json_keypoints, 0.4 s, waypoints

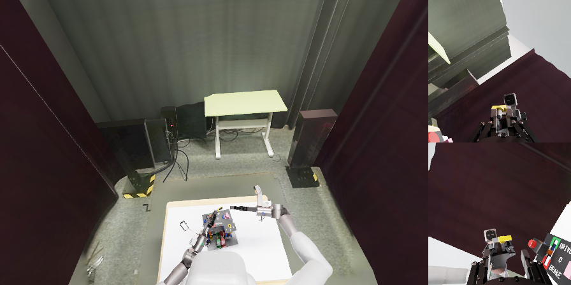R 456 -111 324, 13 99 6, 43 0 -90, 48. L 436 -10 322, 76 -55 34, -51 -20 84, 14. Camera -55 -9 1386, 71 -2 -71, -6 -100 -3
{"right": {"points": [440.7, -229.5, 317.4, 441.8, -110.5, 354.9, 471.0, -110.9, 293.6]}, "left": {"points": [344.3, 56.0, 282.0, 427.0, -13.7, 336.8, 444.6, -6.9, 308.1]}}

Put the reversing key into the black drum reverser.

{"right": {"points": [438.2, -222.5, 314.5, 443.8, -104.8, 355.9, 469.2, -103.7, 291.9]}, "left": {"points": [337.8, 36.2, 279.5, 435.2, -15.3, 328.1, 442.6, -14.9, 309.5]}}
